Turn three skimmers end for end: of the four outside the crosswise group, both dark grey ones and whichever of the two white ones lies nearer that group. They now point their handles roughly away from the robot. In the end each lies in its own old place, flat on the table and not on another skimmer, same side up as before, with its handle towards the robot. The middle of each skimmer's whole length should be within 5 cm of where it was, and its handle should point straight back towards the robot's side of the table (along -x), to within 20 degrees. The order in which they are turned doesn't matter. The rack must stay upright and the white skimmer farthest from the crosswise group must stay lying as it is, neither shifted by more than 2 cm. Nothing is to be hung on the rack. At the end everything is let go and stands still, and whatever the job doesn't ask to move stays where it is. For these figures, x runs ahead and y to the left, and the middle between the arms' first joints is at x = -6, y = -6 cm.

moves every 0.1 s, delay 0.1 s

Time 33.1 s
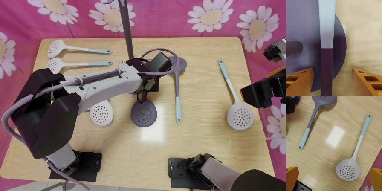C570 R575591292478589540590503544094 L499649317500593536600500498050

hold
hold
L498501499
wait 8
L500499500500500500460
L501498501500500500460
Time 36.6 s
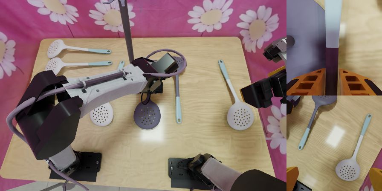C570 R575591292478589540590503544094 L503646310501594534600502492015

L495486461502520498500
L494490463501524498500
L494494463500527499500
L495496463499528499500
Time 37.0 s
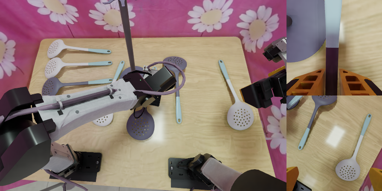C570 R575591292478589540590503544094 L501643300509593535596501473015

L496497462499529499500
L496499461499530499500
L496501461499529499500
L498501470499522499500
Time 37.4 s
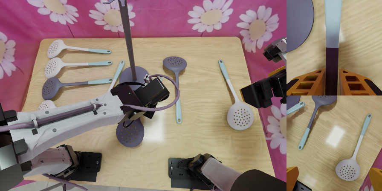C570 R575591292478589540590503544094 L499643290518593531584502446015

L498503474499519499500
L499505476499516498500
L497506476499515498500
L498505478499513498500
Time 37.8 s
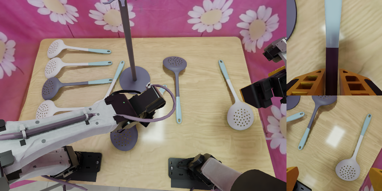C570 R575591292478589540590503544094 L498645285521593529577502436015

L498504481499511498500
L499504482499510498500
L498502485499508498500
L499504487498506498500
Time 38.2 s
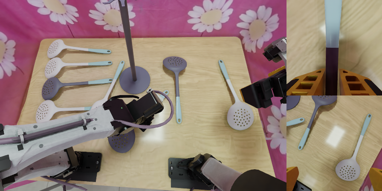C570 R575591292478589540590503544094 L498646282523594527572502431015

L499505489499505498500
L499507490499504498500
L498506490498504499500
L498504490498503499500
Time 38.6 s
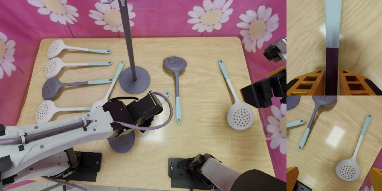C570 R575591292478589540590503544094 L498647282524593527571502430015

L498504490498503499500
L498504490498503499500
L498504490498503499500
L498504490498503499500
L498502492
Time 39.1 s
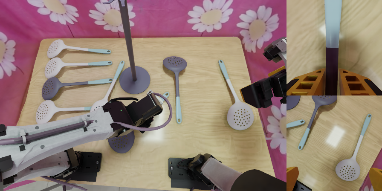C570 R575591292478589540590503544094 L497649281524594526570502429015

L500499495
L501497498
L501498500
hold
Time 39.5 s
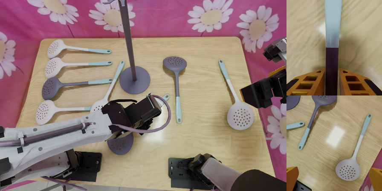C570 R575591292478589540590503544094 L498648280526593525569500428015

hold
hold
R488506499500492500466 L500500500500500500540
R476512498500483500466 L500500500500500500540
R468515497501477500484 L502485501500500500527
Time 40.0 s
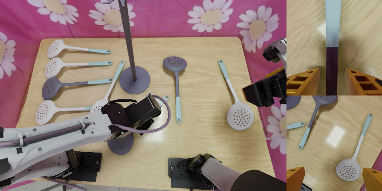C570 R572593291475589537588504548061 L498648280526593525569500428054

R465514498502474499500 L503470502500500500507
R474509499503480499500 L508468504
R477507500503482499500 L507460508504500495500
R478507500503483500500 L496460506504499496500
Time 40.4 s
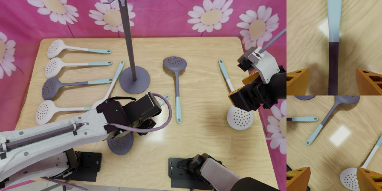C570 R563598290468590530574504567061 L496640279524594524569501428060

R475509500503482500500 L489456506504499496500
R481506501503486500500 L496463508504499495500
R481506500503486500500 L488468511504499495500
R479507500503485500500 L477473511503499496500
